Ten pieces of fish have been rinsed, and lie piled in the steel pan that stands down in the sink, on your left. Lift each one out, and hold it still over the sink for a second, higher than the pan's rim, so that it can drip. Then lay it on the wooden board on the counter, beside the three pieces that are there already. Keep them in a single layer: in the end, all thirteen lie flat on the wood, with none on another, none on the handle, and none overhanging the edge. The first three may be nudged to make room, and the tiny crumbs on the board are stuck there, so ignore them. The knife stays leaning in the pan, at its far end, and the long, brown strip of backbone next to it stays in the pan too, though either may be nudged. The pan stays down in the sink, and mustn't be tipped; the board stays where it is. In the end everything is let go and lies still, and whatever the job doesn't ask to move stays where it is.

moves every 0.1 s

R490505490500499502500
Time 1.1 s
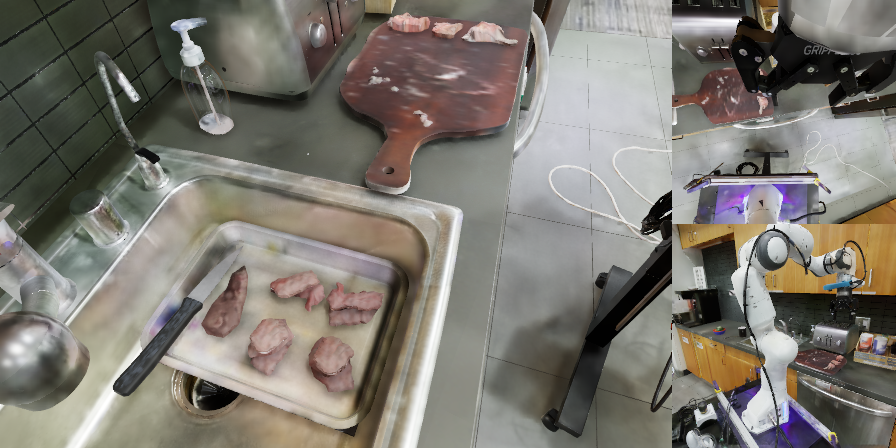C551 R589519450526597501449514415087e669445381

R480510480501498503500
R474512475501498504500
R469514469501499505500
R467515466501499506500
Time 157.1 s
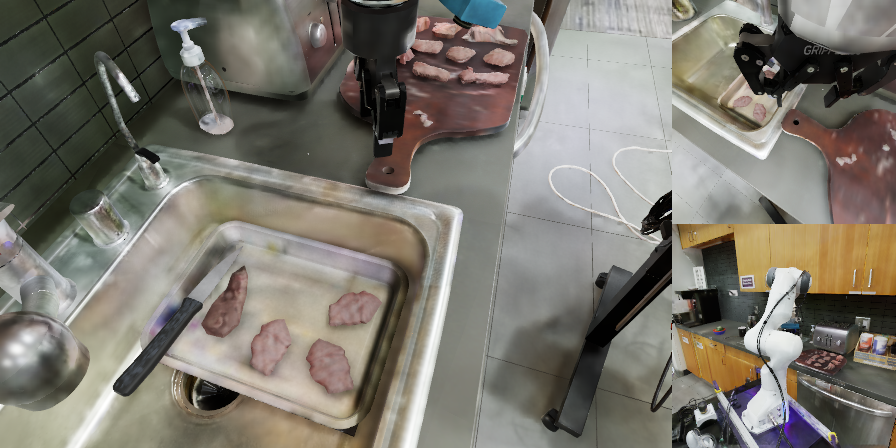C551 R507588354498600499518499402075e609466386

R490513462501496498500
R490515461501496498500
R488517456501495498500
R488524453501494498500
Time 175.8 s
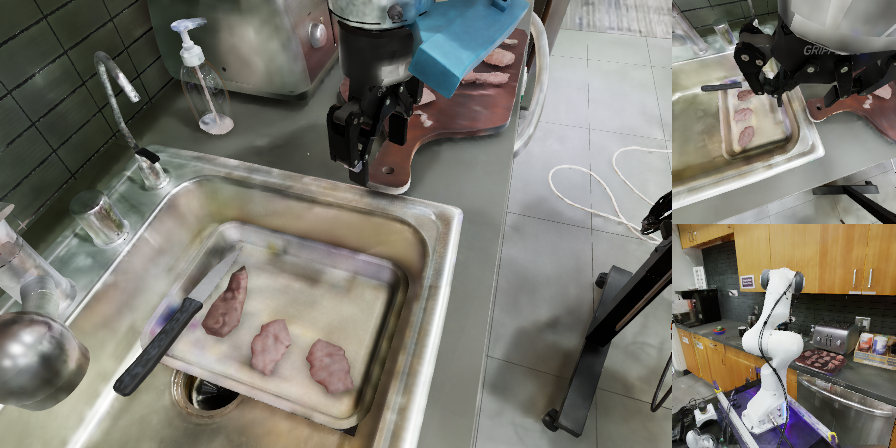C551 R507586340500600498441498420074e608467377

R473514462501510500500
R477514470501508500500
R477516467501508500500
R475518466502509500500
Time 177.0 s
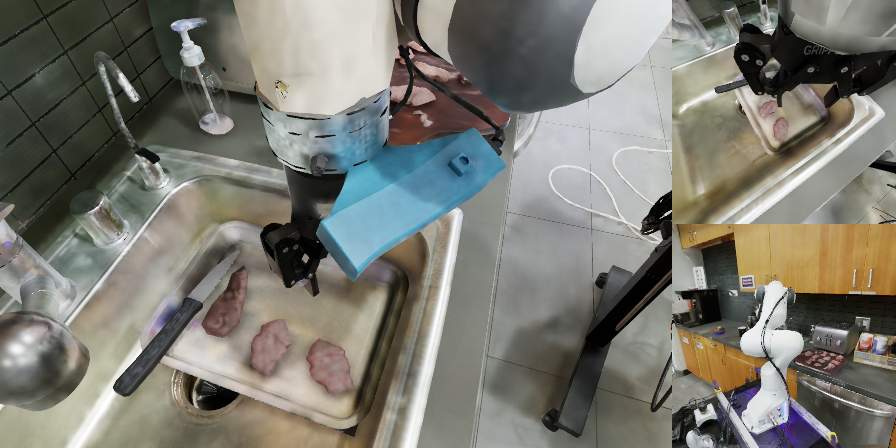C551 R496596310500600498421499438074e596486362

R481542478501509500500
R483536484501506500500
R485534486501506500500
R487531489501505500500
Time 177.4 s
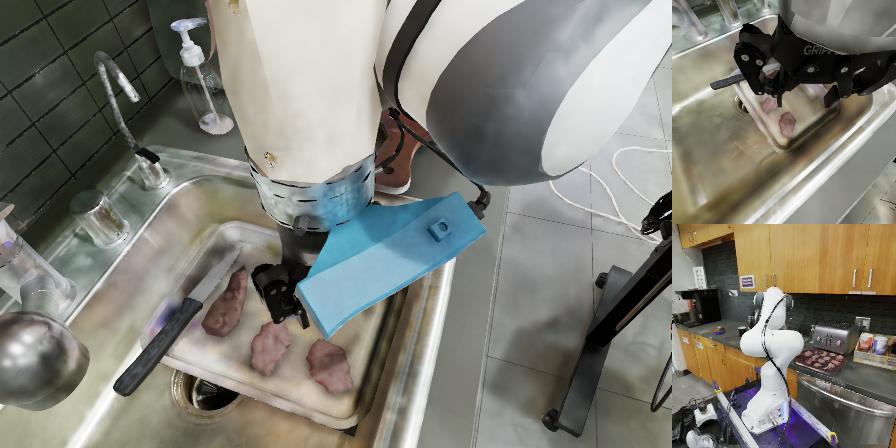C551 R494604305500600498417499444074e593494358

R488529491501505500500
R489528492501504500500
R491526493501504500500
R492524494500503500500
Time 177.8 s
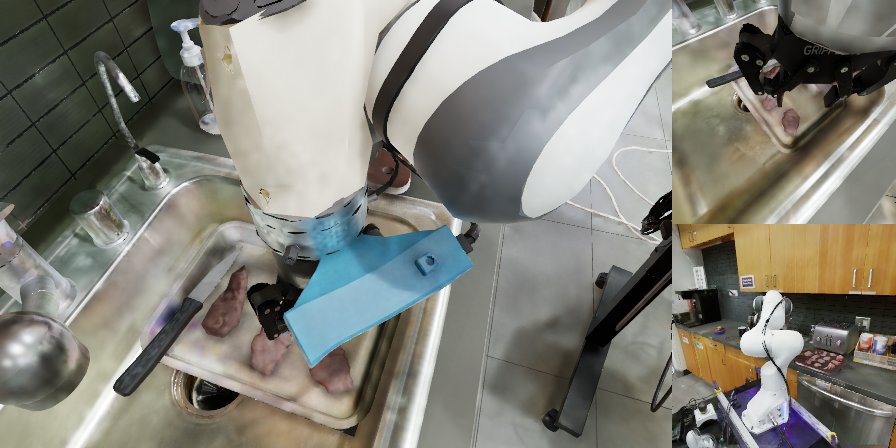C551 R492608303500600499415500448074e592500356

R492522495
R493521496500502500500
R493521496500503500500
R494521496
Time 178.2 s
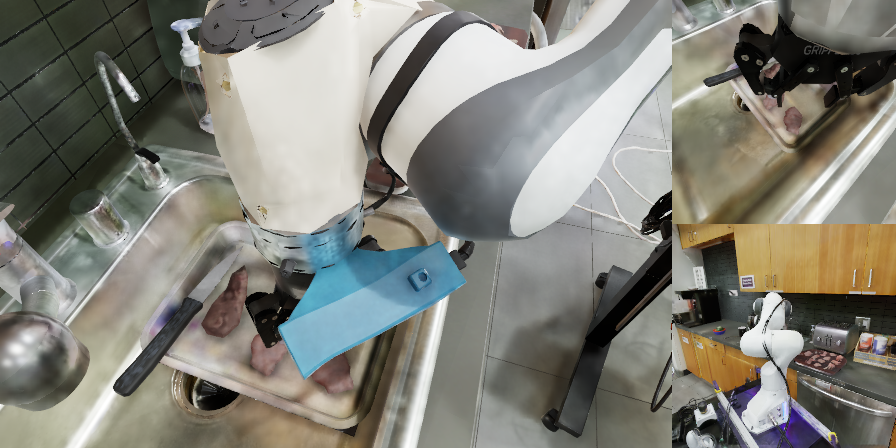C551 R492611302500600499414499449074e591503356

R495519496
R496516497
R496514498
R496512499
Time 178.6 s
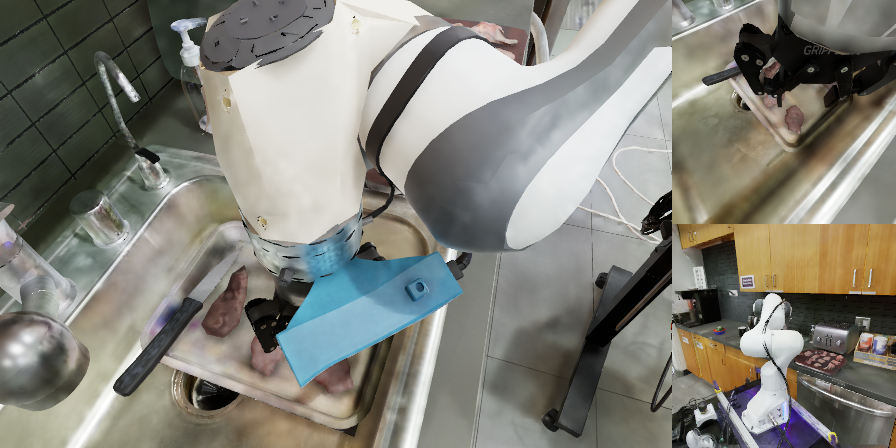C551 R491612302500600499413499450074e591504355

R497512499
R497512499
R498511499
R498509498
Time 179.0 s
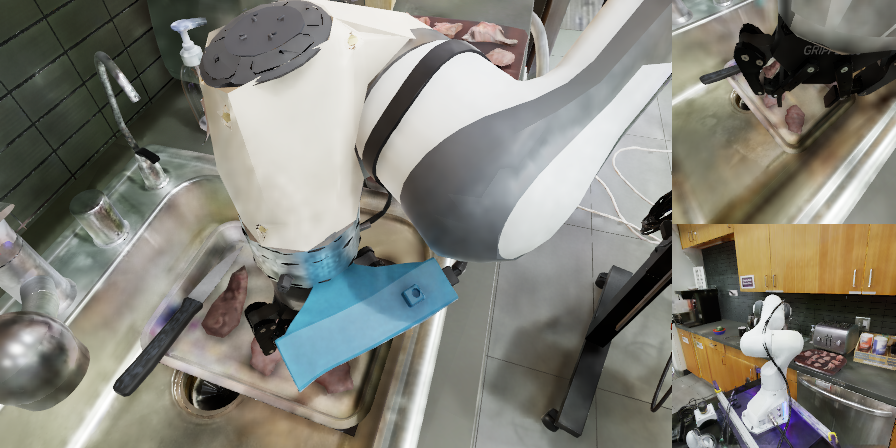C551 R491615302500600500413500450074e590506354

R499504498
R499500498
R500498499
R500497500
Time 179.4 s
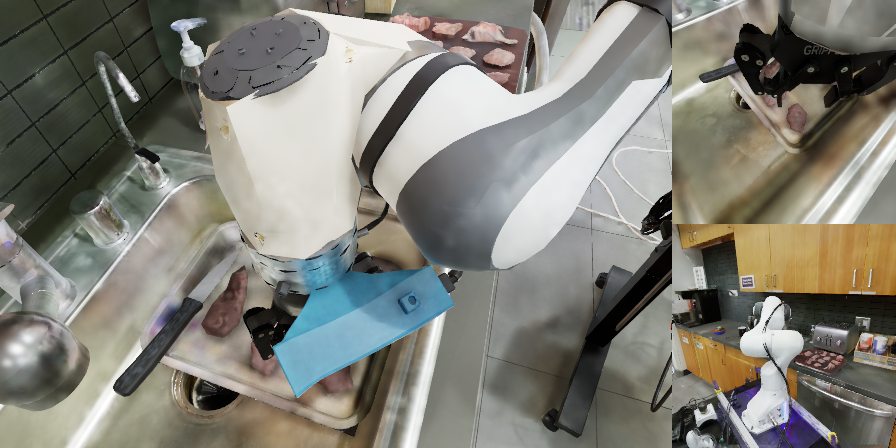C551 R490616301500600499413499451074e590508354

R501498501
R502499501
R502500501
R502500501
R502500501
R502500501
hold
R501514501
R501529501
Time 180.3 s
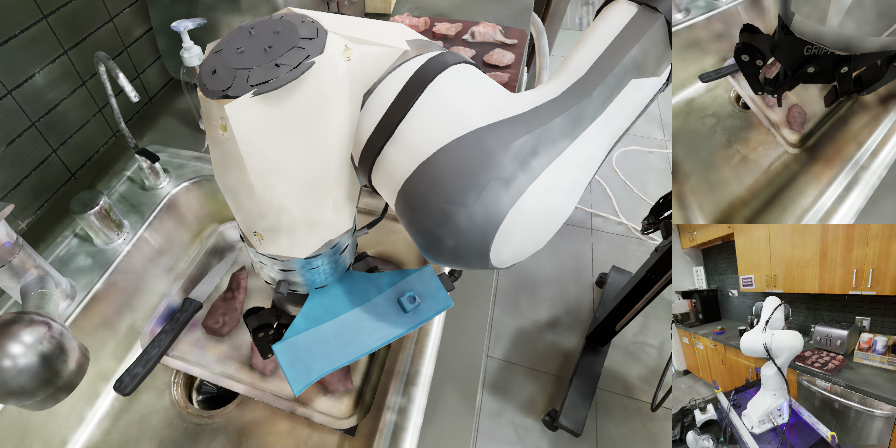C551 R491616302500600499413500451074e590509354

R500531500
R498540499
R493544496
R490542495499500503500
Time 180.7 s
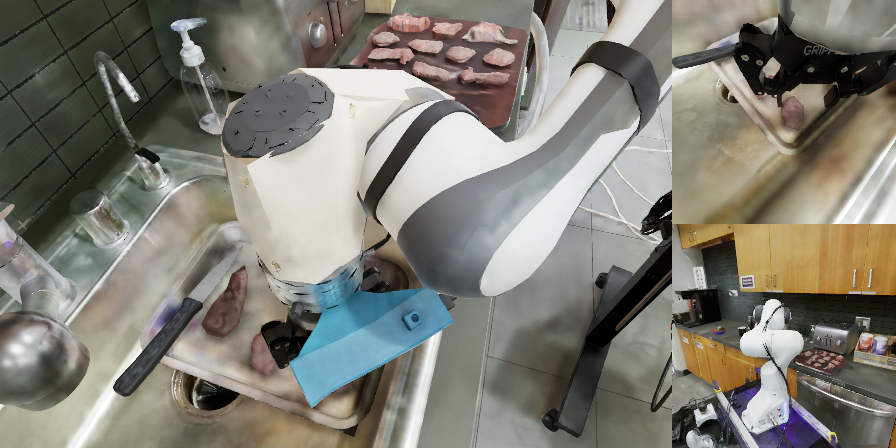C551 R493627303503600500413503451074e589514353

R489540494499500504500
R488530494499499504500
R488521494499499504500
R488511494499500503500
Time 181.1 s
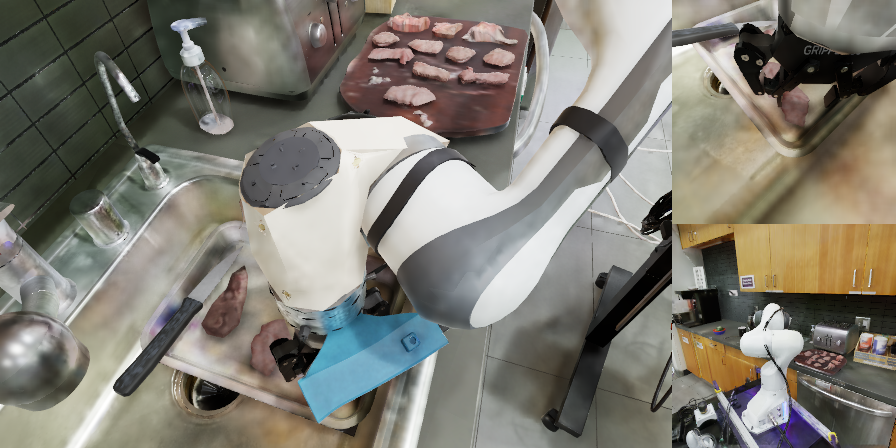C551 R493636302503600501413503451074e589521352

R488505495499500503500
R489503496499500503500
R491502497
R493503498
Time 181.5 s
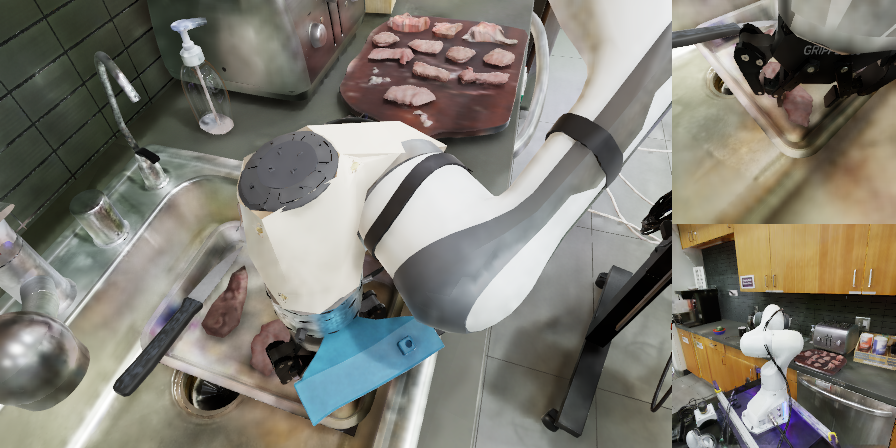C551 R492636302502600500413501451074e589523352

R493503498
R494503498499499502460
R496503498499499502460
R497502499499499501460
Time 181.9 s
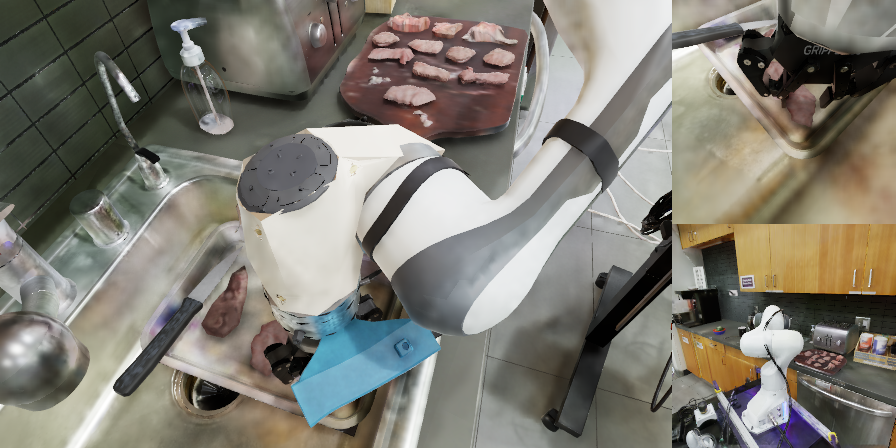C551 R491637301500600500413500451057e589524352

R498501499500499501460
R499500500500499500460
R500501500500500500460
R501501500500500500460
